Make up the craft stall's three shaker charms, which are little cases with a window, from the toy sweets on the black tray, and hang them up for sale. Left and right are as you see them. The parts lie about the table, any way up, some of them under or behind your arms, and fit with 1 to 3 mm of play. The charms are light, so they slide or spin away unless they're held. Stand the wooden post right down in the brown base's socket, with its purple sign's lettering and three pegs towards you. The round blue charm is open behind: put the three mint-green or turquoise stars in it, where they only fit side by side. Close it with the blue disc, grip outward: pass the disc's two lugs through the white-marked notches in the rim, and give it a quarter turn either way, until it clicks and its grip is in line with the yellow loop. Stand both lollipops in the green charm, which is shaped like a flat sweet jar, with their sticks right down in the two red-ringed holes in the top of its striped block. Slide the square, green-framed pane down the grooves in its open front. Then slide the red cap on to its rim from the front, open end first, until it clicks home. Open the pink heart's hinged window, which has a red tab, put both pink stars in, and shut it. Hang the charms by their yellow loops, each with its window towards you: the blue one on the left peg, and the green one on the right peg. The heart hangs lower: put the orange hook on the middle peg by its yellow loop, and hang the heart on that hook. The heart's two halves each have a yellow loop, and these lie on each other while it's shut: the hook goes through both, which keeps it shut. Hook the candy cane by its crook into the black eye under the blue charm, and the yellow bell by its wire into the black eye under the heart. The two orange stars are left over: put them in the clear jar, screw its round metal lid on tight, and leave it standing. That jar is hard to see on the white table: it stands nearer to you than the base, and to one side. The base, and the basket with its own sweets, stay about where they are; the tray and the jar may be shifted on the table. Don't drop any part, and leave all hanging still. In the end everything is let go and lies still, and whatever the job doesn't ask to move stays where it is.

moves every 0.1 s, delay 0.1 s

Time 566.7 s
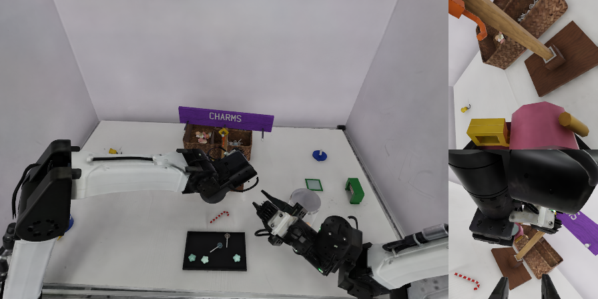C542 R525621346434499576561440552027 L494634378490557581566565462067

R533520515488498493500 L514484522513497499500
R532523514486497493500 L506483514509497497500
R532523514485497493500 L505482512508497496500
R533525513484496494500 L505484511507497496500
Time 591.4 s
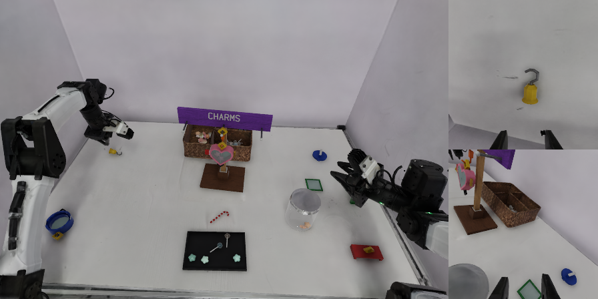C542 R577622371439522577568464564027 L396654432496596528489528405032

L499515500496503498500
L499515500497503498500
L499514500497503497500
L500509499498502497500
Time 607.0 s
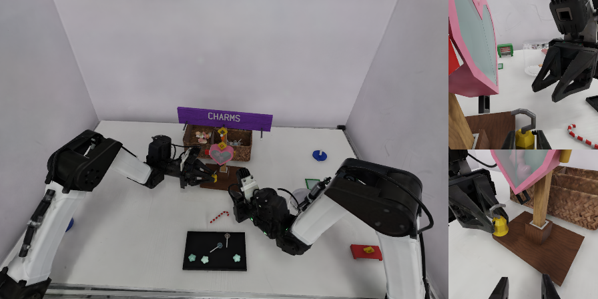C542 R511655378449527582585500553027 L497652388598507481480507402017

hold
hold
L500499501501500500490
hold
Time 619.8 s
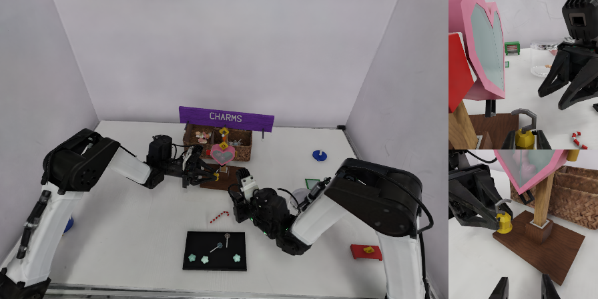C542 R511655378449528582585500553027 L499650389599509488487505401017

L504500505498500500504
L505500507497500501500
L507500510496500501500
L506501508496499501490
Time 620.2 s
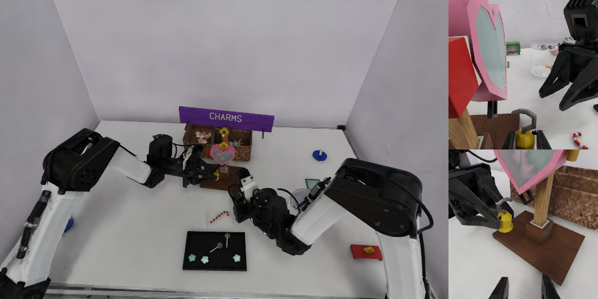C542 R511655378449528582585500553027 L499649390599509488487504401017

L504504505496500501490
L503507503496500501504
L503506502497500500500
L503505502497500500490
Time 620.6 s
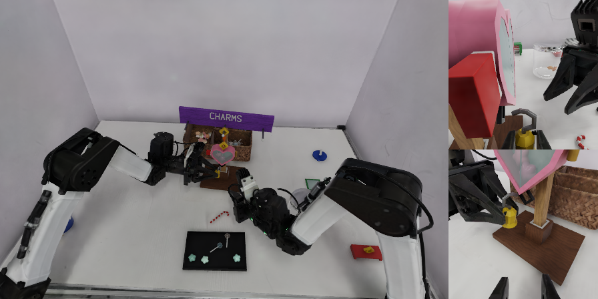C542 R511655378449528582585500553027 L499649391599509488488503401017

L503504502
L503501502499500500504
L502499502
L502497501
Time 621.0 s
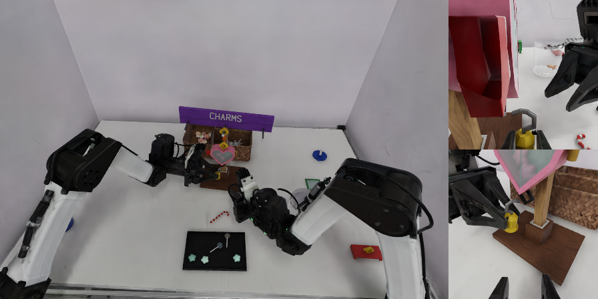C542 R511655378449528582585500553027 L500651391599510488488500401017

L501498501501500499490
hold
L500500500501500500504
hold
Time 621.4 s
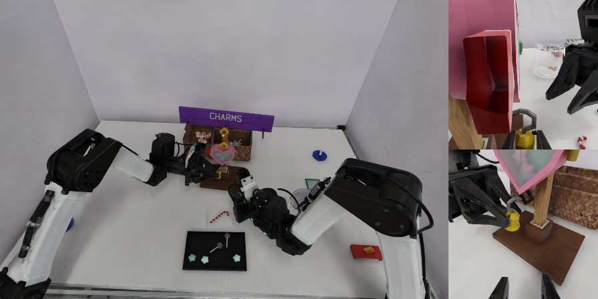C542 R511655378449528582585500553027 L500651392599509488488500401017

hold
L500500500501500500490
L498500502501501500490
L497500505502502500504
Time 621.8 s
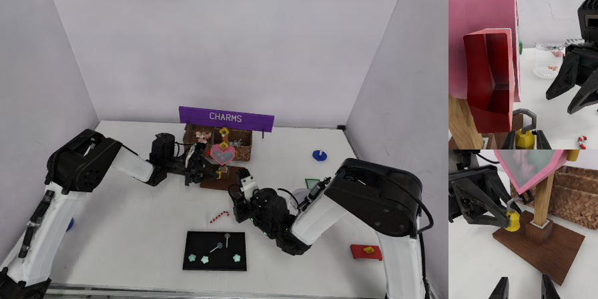C542 R511655378449528582585500553027 L500650392599509488488500401017

L497501506502503500500
L497503505501503501490
L497505501500503501490
L497505500500503501504
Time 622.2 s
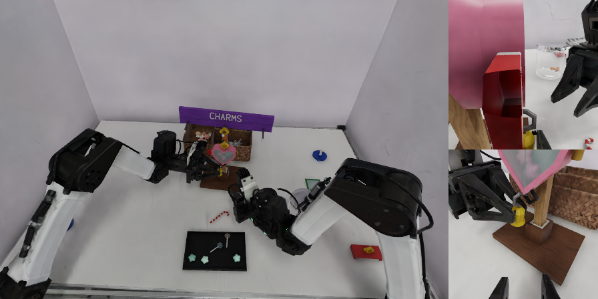C542 R511655378449528582585500553027 L501649393599509487487504401017

L497505501
L497505501
L497505501499502500490
L497504501
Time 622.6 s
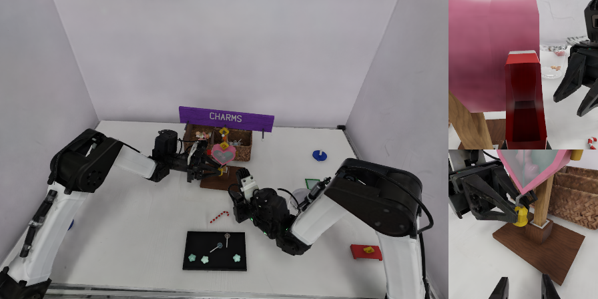C542 R511655378449528582585500553027 L502650394599509487486505401017

L497504502500502500504
L498502503
L497501502
L496502500499502500490
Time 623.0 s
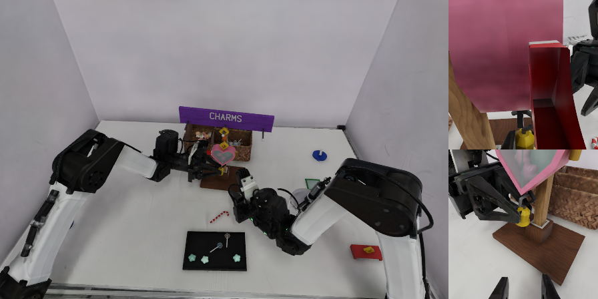C542 R511655378449528582585500553027 L502650395599509487486505401017

L495503499
L495503499499502500504
L496503499
L496503499
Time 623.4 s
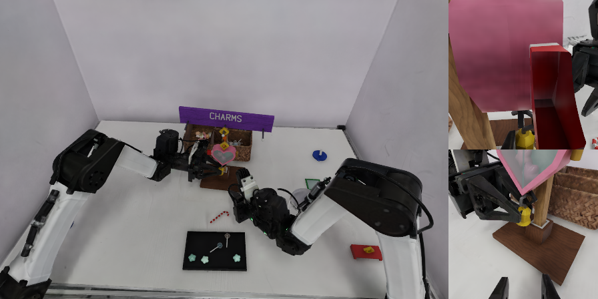C542 R511655378449528582585500553027 L502650395599509486485505401017

L496502500500501500490
L497501501
L498501500500500500504
L500500500
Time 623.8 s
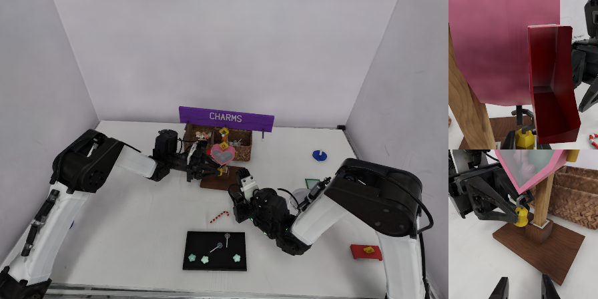C542 R511655378449528582585500553027 L501651395598509485484505401017

hold
L501500499500500500490
L501502501
L501503502500501501504
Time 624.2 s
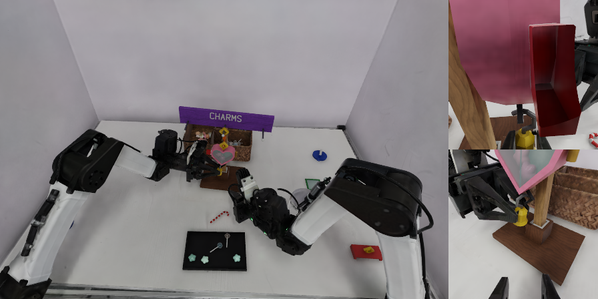C542 R511655378449528582585500553027 L501651395598509485484505401017

L503504501500499501500
L504503499501497501490
L504502498501497501490
L502502499500496501504
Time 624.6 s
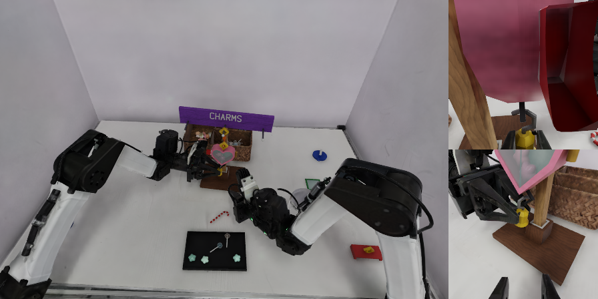C542 R511655378449528582585500553027 L501651396598510485485505401017

L501502499500497500500
L501502499
L501502498500498500490
L501502498
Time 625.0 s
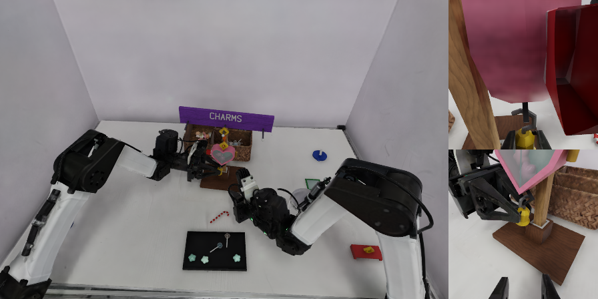C542 R511655378449528582585500553027 L501651396599509486486506401017

L501503498499498501504
L501501498
L502499498
L501499498499499501490
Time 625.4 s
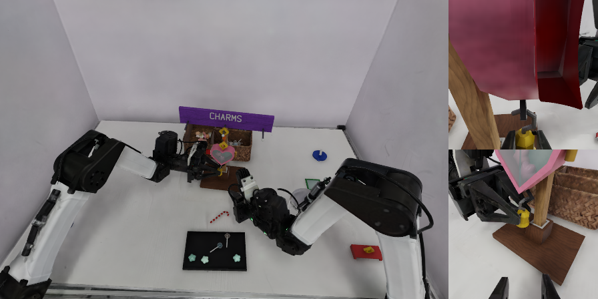C542 R511655378449528582585500553027 L501652396599510488487507401017

hold
L499499499498500501504
L499500500
hold
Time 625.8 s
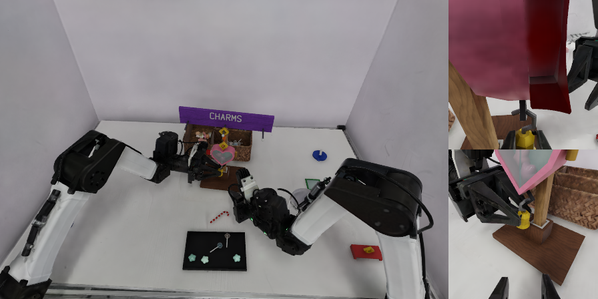C542 R511655378449528582585500553027 L502652396599510488487507401017

L499500500499500501490
L500501500498500500490
L500503500498501499504
L501505500499501498500
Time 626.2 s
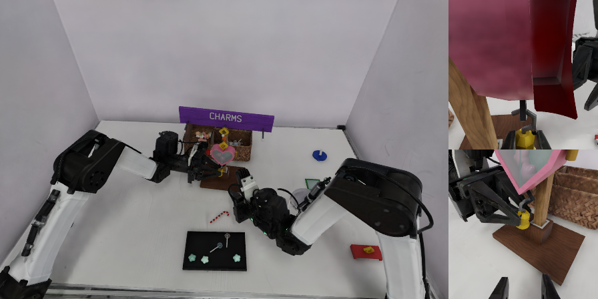C542 R511655378449528582585500553027 L502652395599510488487505401017

L501507500499502497500
L501507500501502496490
L501507500502502496490
L501506499503502497504
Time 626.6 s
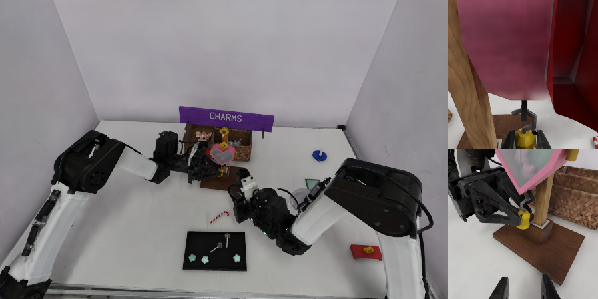C542 R511655378449528582585500553027 L502652396599509488488502401017

L501507499503502497500
L501507499503502498490
L501507499503502498490
L500506499503502498504
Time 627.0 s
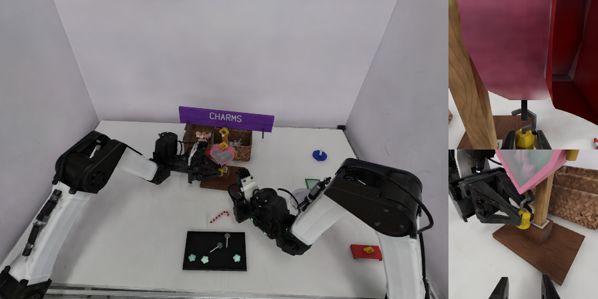C542 R511655378449528582585500553027 L502652396599508488488503401017

L500506500
L500506500500501500490
L500506501
L500506501497500501504
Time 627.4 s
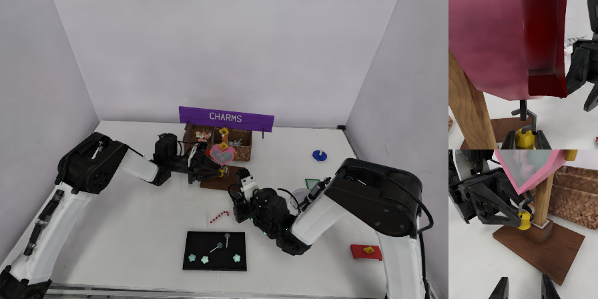C542 R511655378449528582585500553027 L502652395599506486486507401017

L500506501497500502500
L500506500497500502500
L499505500497499502490
L499505500
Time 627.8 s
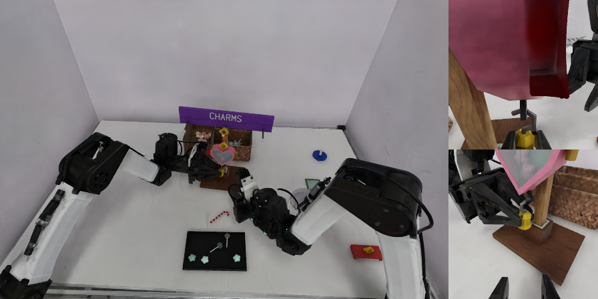C542 R511655378449528582585500553027 L502652396599506486486507401017

L499505500498499501504
L499505500
L499504500
L499504500498499501490
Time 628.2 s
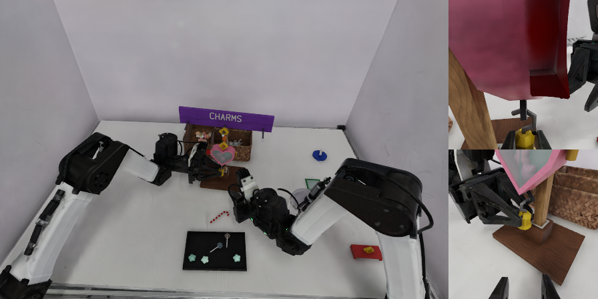C542 R511655378449528582585500553027 L502652396599506486486507401017

L499504500
L499504500498499501504
L499504499
L499504499
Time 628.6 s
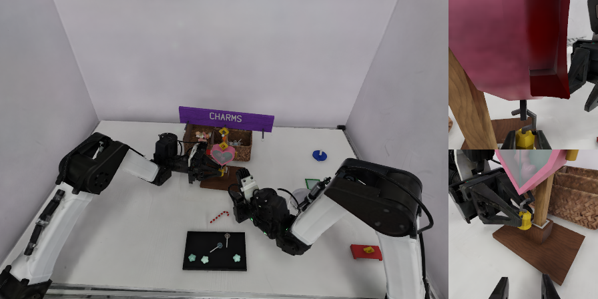C542 R511655378449528582585500553027 L502652396599506486486507401017

L499504499498500501490
L500502499
L500499499498501502504
hold
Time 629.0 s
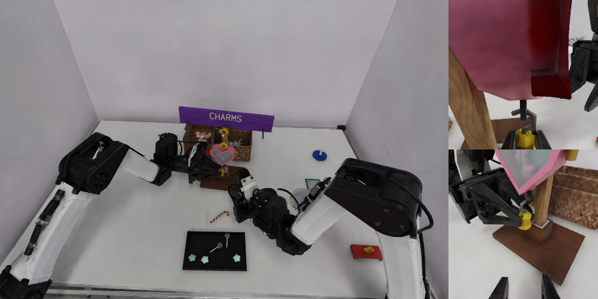C542 R511655378449528582585500553027 L502652396599506486486507401017

hold
L500500499499501502490
hold
L500500500500501501504
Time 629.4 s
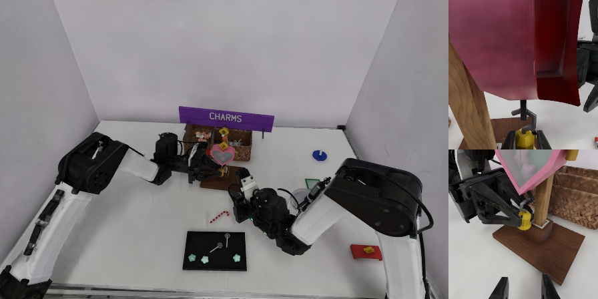C542 R511655378449528582585500553027 L502652395599506486485505401017

L500500500
hold
L501500500500500501514
L501499500500500501513
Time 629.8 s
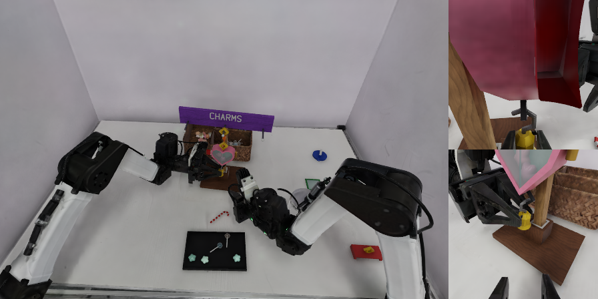C542 R511655378449528582585500553027 L502653395599507486485504401020

L501498500501500501510
L502484502508501497500
L503474503512502494500
L503473504512501494500
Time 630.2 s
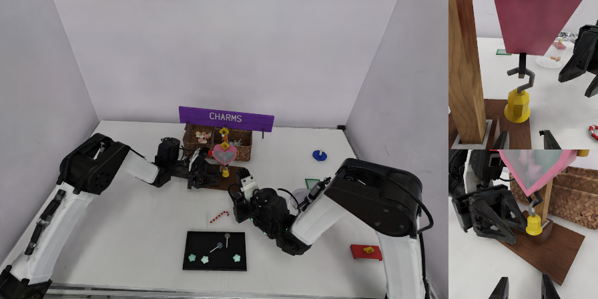C542 R511655378449528582585500553027 L502660394598512486487493401030

L503473504511501494500
L503474503510501494500
L503476503508501495500
L502478503507501496500
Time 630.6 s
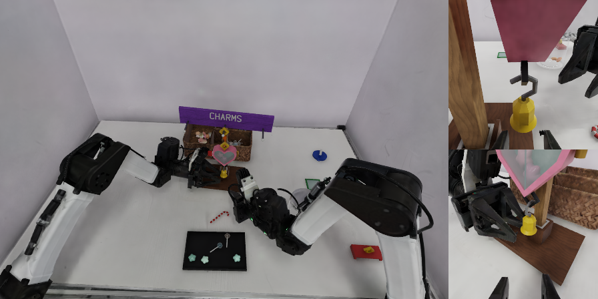C542 R511655378449528582585500553027 L502658395599510486486499401030

L502482502504501497500
L502487501503501498500
L501494500
hold
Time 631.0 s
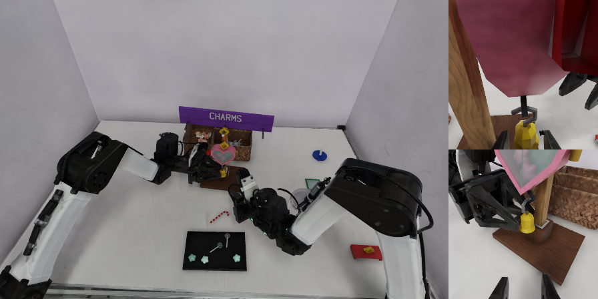C542 R511655378449528582585500553027 L502652396599508486486506401030

L500504499
L500504499
L500504500
L500504500
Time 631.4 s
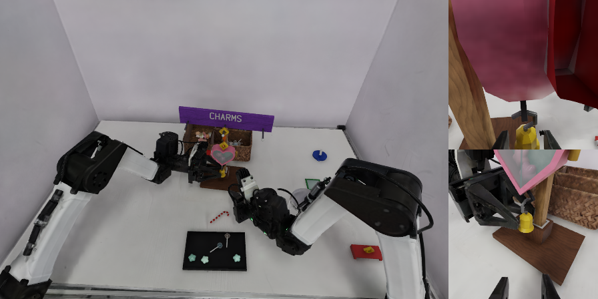C542 R511655378449528582585500553027 L502652395599508486485506401030

L500504500
L500504500
L500504500
L500503500
L500503500
L491503502
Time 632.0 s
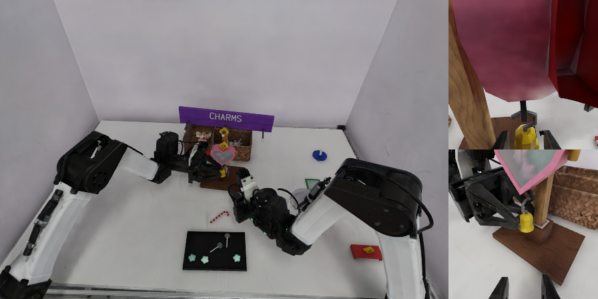C542 R511655378449528582585500553027 L502652396599508486485505401030

L484502505
L483501505
L480501504
L479500504
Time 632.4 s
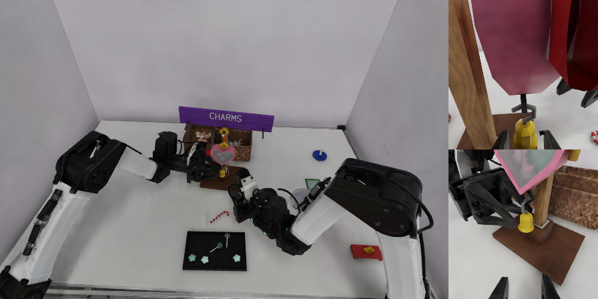C542 R511655378449528582585500553027 L500653396599508485485504401030

L481500501
L485500498
L486500497
L487500496
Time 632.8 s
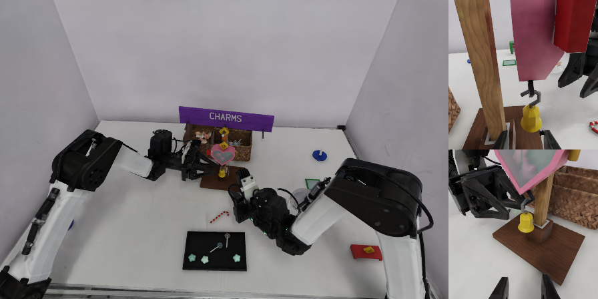C542 R511655378449528582585500553027 L496652398599508485485504401030

L485501497
L484501497
L483501498
L487502497
